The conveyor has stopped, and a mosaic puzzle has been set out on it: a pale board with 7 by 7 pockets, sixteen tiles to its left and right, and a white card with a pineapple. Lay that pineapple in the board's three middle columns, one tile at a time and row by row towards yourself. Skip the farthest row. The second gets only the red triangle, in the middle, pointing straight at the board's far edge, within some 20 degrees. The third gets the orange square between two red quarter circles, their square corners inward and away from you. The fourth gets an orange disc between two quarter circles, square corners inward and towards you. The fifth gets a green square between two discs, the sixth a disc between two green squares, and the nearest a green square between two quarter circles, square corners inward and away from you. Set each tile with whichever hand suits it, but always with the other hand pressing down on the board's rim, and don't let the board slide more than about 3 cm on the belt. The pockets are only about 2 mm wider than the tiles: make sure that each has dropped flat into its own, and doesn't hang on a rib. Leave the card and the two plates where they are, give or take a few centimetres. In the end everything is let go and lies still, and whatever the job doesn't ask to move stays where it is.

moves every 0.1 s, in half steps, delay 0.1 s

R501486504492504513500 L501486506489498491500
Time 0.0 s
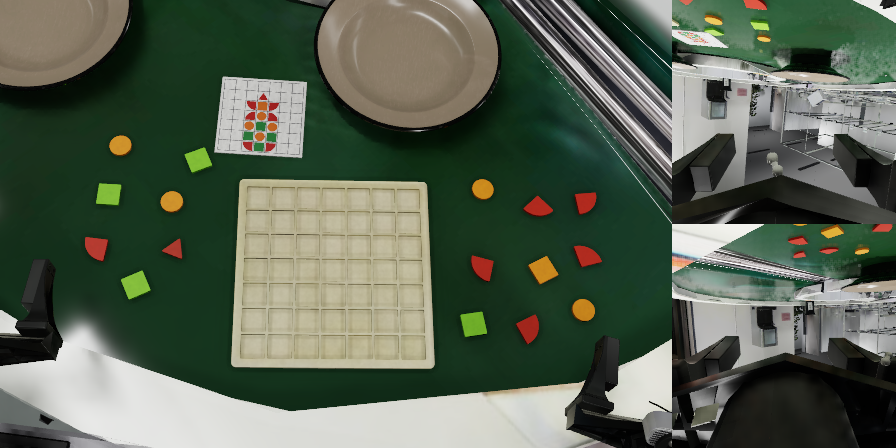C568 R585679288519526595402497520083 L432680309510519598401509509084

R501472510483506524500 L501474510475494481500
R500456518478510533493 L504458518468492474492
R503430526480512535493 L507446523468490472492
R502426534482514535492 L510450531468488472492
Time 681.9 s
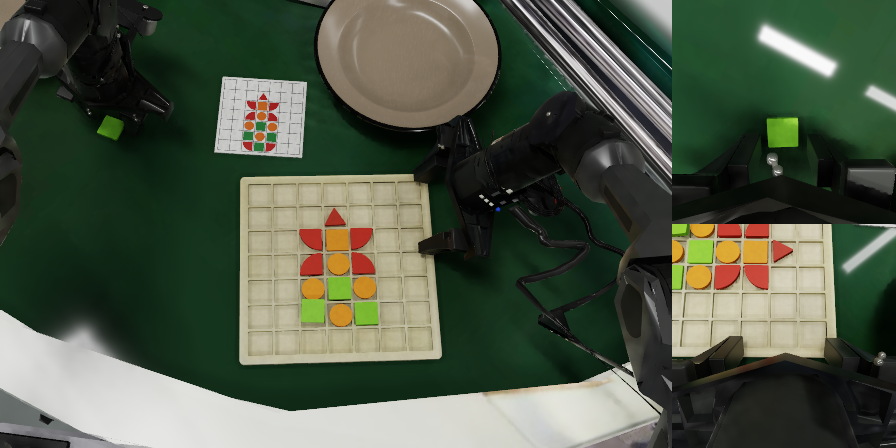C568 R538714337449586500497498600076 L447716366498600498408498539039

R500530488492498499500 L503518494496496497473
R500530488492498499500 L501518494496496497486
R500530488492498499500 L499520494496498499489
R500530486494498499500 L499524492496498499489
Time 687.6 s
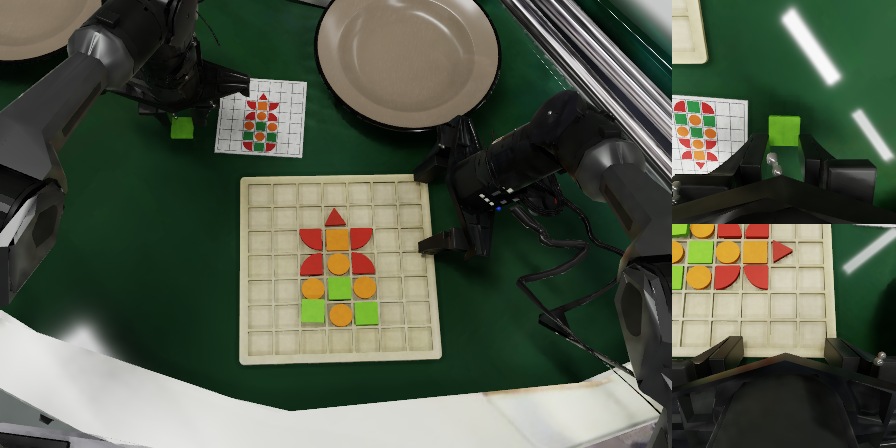C568 R538714337449586500497498600076 L469710363501600505400501497024

R500534484492500497500 L504490501
R500534484492500497500 L502492502
R500534484492498497500 L502492502
R500534484492500497500 L502492502
R500534484492500497500 L500492502
R500534486492500497500 L502492502
R500534484492500497500 L502492502
R500534484492500497500 L500492502
R500534484492500497500 L500492502
R500534484492500497500 L502492502
R500534484492500497500 L502492502
R500534484492498497500 L519490479504498499490
R500534484492500497500 L538488455504498501490
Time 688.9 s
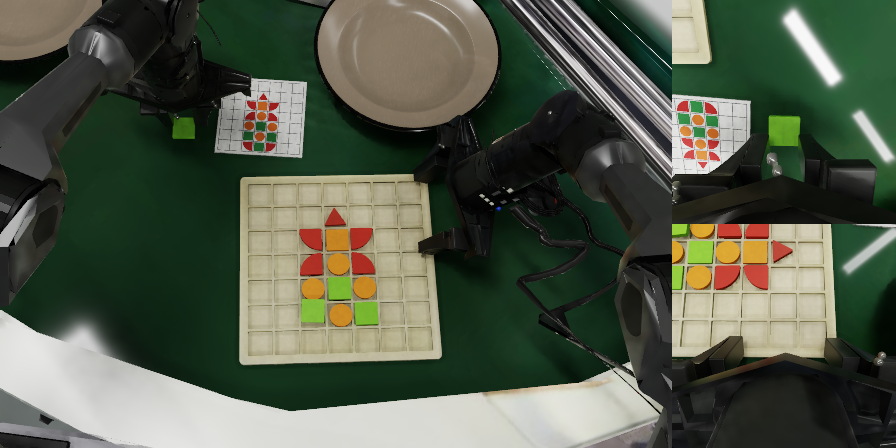C568 R538714337449586500497498600076 L469709363501600505400501497024

R500534484492500497500 L551486441506496503490
R500534484492500497500 L555488440511496505490
R500534484492500497500 L553490443513496504490
R500534484492500497500 L549492445514496502490
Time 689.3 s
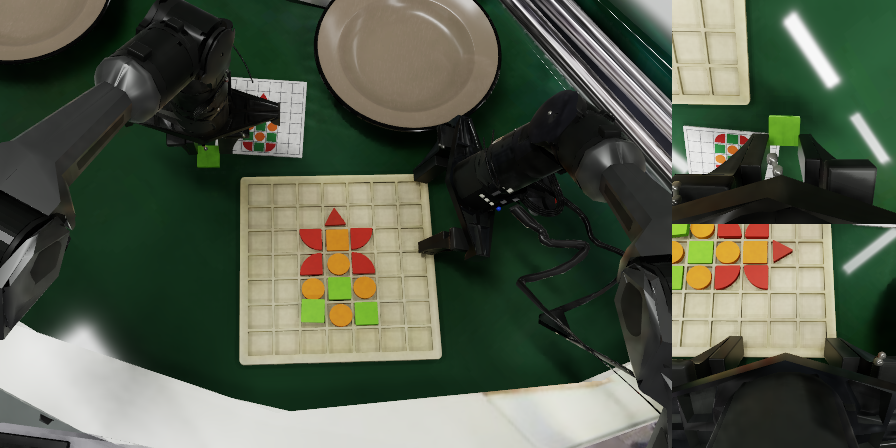C568 R538714337449586500497498600076 L478707352499600506400500494024

R500534484492500497500 L549494445514498502490
R500534484492500497500 L549494443514500500490
R500534484492498497500 L547496445514500500490
R500534484492500497500 L549498445514500498490
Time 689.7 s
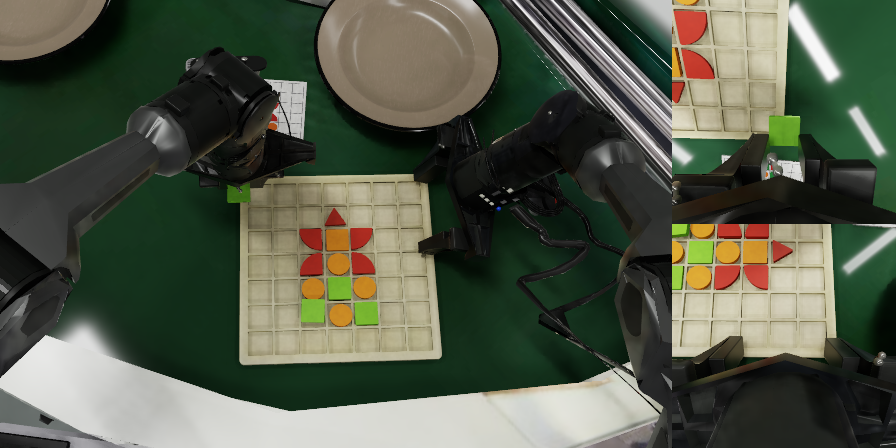C568 R538714337449586500497498600076 L487706341498599512400499493024

R500534484492500497500 L549500445516502498490
R500534484492500497500 L549502447516502498490
R500534484492498497500 L549504447516502496490
R500534484492498497500 L551504445515504494490
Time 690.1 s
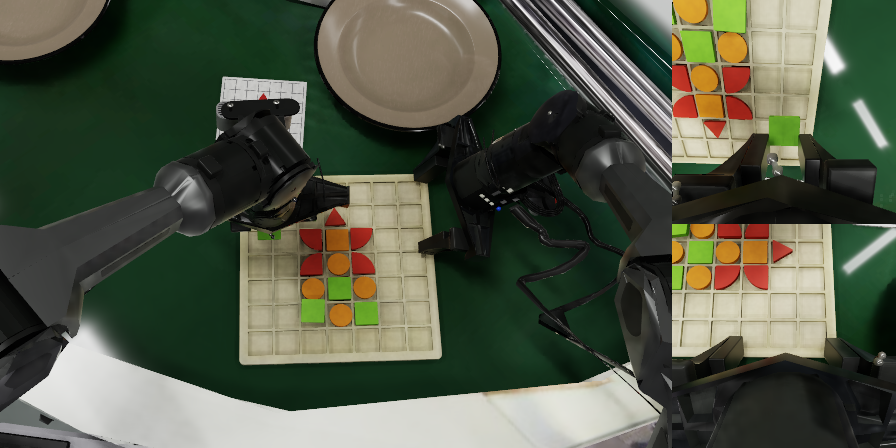C568 R538714337449586500497498600076 L496705330500598518400501493024

R500534484492500497500 L549504447513504492490
R500534484492500497500 L551506447513504492490
R500534484492500497500 L553508446513504490490
R500534484492500497500 L552508449513506490490
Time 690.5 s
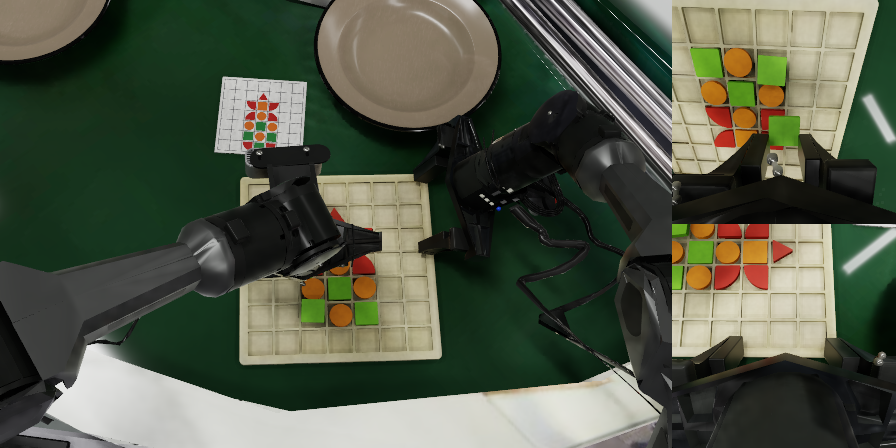C568 R538714337449586500497498600076 L504705319504597523400505494024

R500534484492500497500 L548508453511506490490
R500534484492498497500 L543508460509504491490
R500534484492500497500 L536508469509504491490
R500534484492500497500 L529508476509504493490
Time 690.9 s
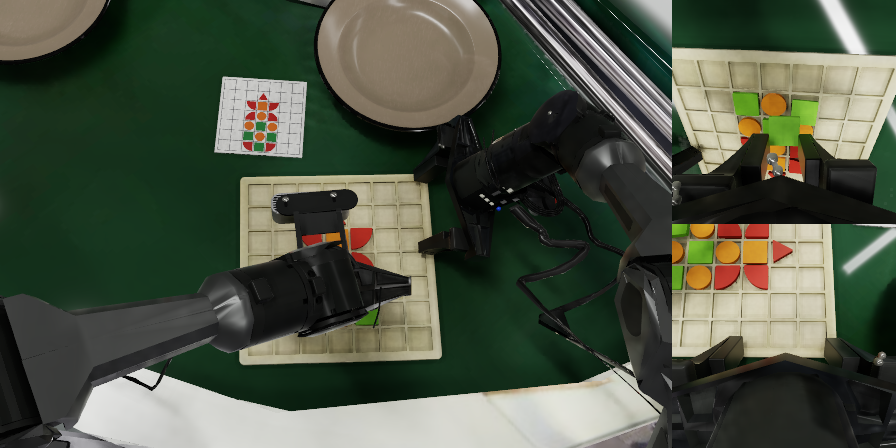C568 R538714337449586500497498600076 L512706309509596527401511496024

R500534484492498497500 L524506483507504495490
R500534484492498497500 L521506489507504495490
R500534484492500497500 L514510498506504499490
R500534486492500497500 L509516505505504505490
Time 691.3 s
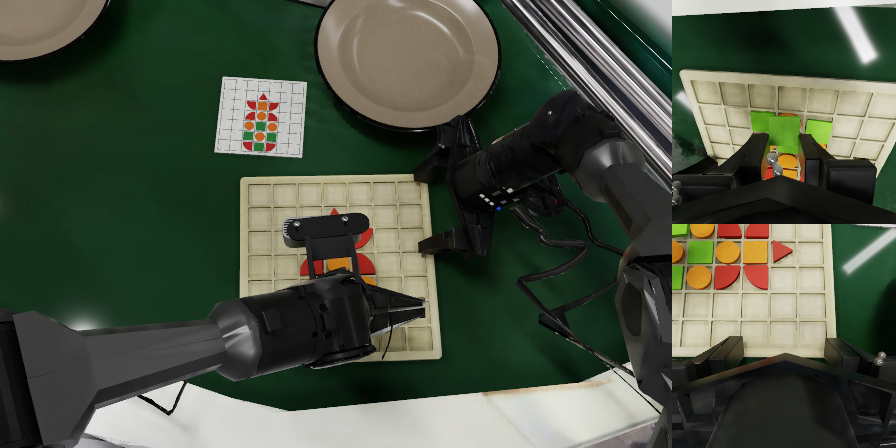C568 R538714337449586500497498600076 L516707305512595528401514496024

R500534484492498497500 L505522509503504510490
R500534484492500497500 L503526510502504512490
R500534484492500497500 L501528510502504514490
R500534484492500497500 L497522510504504512490
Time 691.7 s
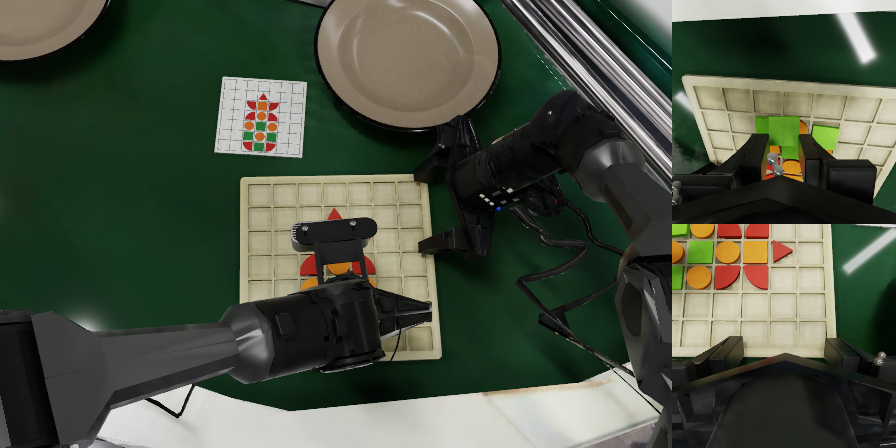C568 R538714337449586500497498600076 L517709304511595528401512496024

R500534484492500497500 L497516508503504508490
R500534484492500497500 L497510510505504505490
R500534484492500497500 L497508510505504505490
R500534484492498497500 L497508510505504505490
R500534484492500497500 L499508510505504505490
R500534484492500497500 L499508510503504506490
R500534484492500497500 L497508510503504506490
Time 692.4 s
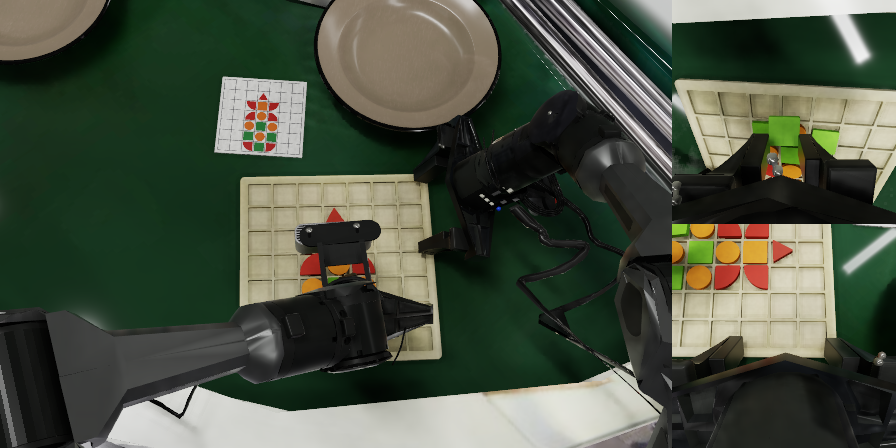C568 R538714337449586500497498600076 L517710304509596528401510496024

R500534484492500497500 L497510510505504505490
R500534484492500497500 L497510508504504503490
R500534484492500497500 L497510508503504504490
R500534484492500497500 L497510510503504506490
R500534484492500497500 L495510511503504506490
R500534484492500497500 L497510508504504503490
R500534484492500497500 L497508508505504505490
R500534484492500497500 L497508510503504506490
R500534484492500497500 L495508511503504506490
R500534484492500497500 L495508511504504503490
R500534484492498497500 L497508508504504503490
R500534484492500497500 L497508508503504504490
R500534484492500497500 L495510511503504506490
R500534484492498497500 L495510511505504505490
R500534484492498497500 L497508508504504503490
R500534484492500497500 L497508508503504504490
R500534484492500497500 L495510511503504506490
R500534484492500497500 L495508511505504505490
R500534484492498497500 L497508508504504503490
R500534484492500497500 L495508511503504504490
R500534484492500497500 L497508510503504504490
R500534484492500497500 L495516511503502506490
R500534484492500497500 L495522509501500506490
R500534484492500497500 L495526509499498506490
R500534484492500497500 L495530509497498506490
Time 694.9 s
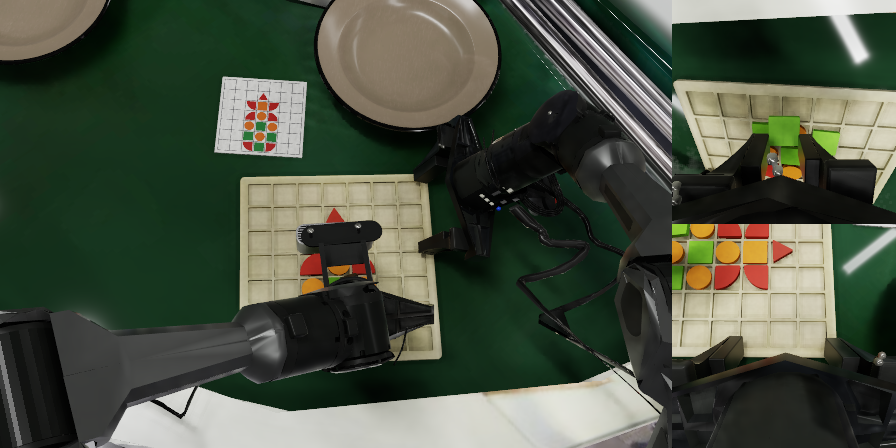C568 R538714337449586500497498600076 L517711304508596528401509495024

R500534484492500497500 L497526508499498506490
R500534484492500497500 L499522510
R500534484492498497500 L497520510501500506490
R500534484492498497500 L495522511501502506490
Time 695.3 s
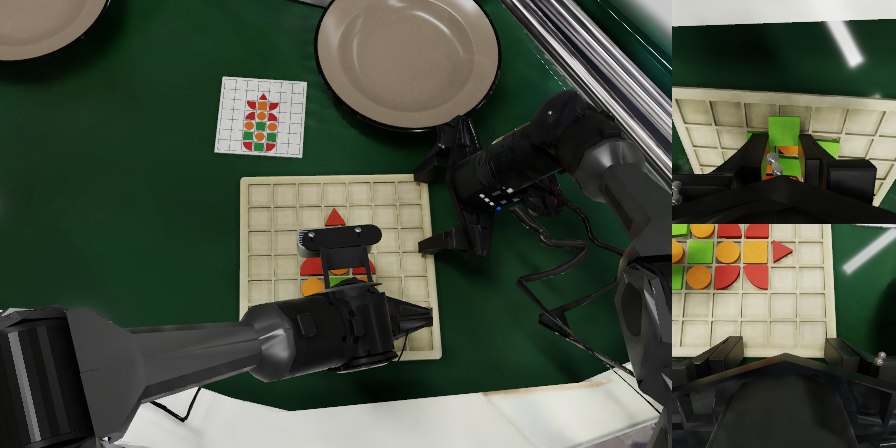C568 R538714337449586500497498600076 L517713304505596526400507494023

R500534484492500497500 L485520510501500508490
R500534484492500497500 L475520509499500508490
R500534484492500497500 L467520508499498510490
R500534484492500497500 L459522509500498512490
R500534484492500497500 L463522497500502512490
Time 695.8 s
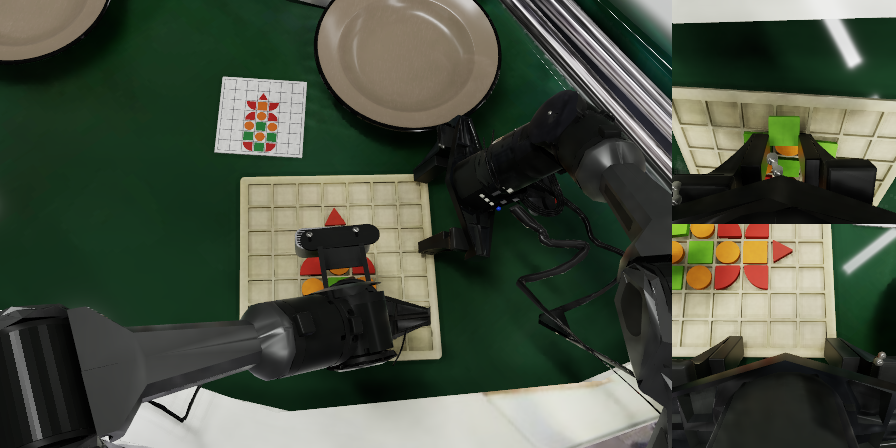C568 R538714337449586500497498600076 L516714304505597526400507493023

R500534484492500497500 L472522484500506512490
R500534484492500497500 L480516488499508508490
R500534484492498497500 L481514492499506508490
R500534484492498497500 L481516492499506510490
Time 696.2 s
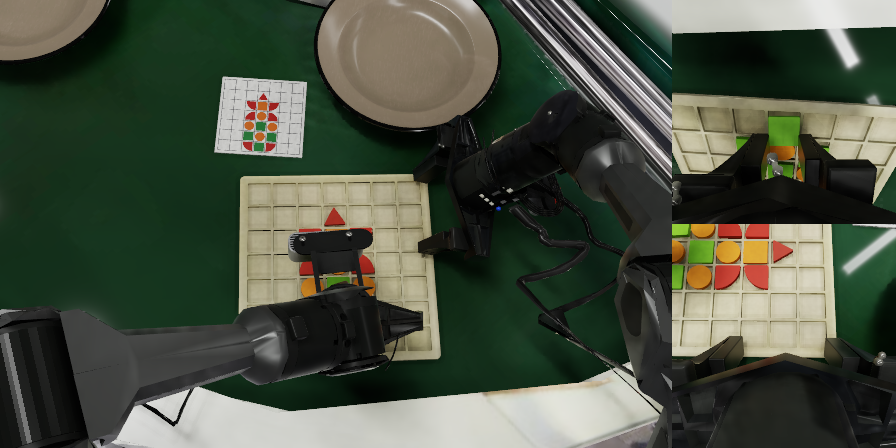C568 R538714337449586500497498600076 L514714303504597525400506494024

R502534484492498497500 L479520491500506512490
R502534484492498497500 L488518483499508510490
R500534484492498497500 L495516480501510510490
R500534484492498497500 L496514484501508508490
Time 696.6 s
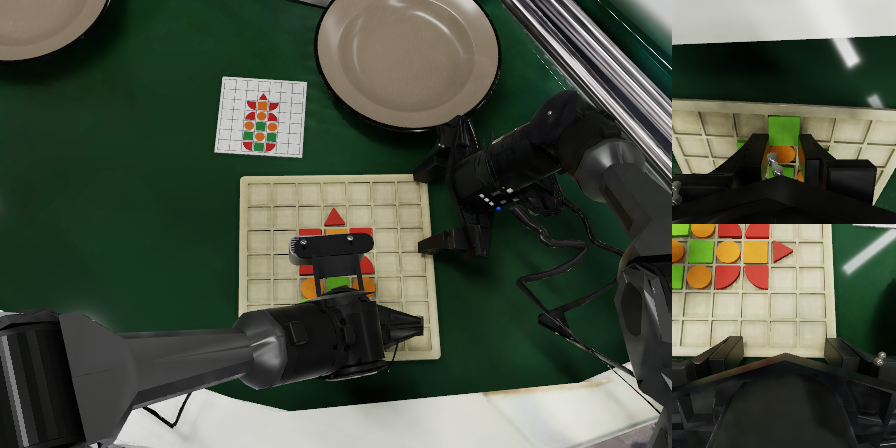C568 R538714337449586500497498600076 L514714302505597525400506496024

R502534486492500497500 L494512487501506508490
R502534486492500497500 L492516489499504508490
R502534486492500497500 L490518487499504508490
R502534486492500497500 L483518494499502508490
R502534486492500497500 L478520499499500510490
R502534486492500497500 L476520501497500510490
R502534486492500497500 L488512504499500506490
R502534486492500497500 L501504506500500502490
R502534486492500497500 L501506504
R502534486492500497500 L499506504
